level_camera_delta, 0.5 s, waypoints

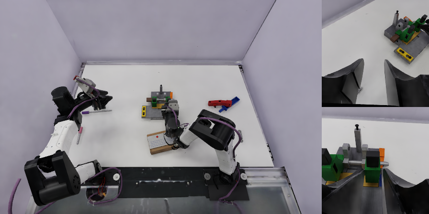R 52 762 471, -2 -2 100, 100 -4 2, 31. L -252 645 450, 70 15 70, 71 1 -71, 38. Camera 853, 1 86 51, 100 -1 0

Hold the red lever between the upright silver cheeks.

R497487482502501504499 L500500500500500500501
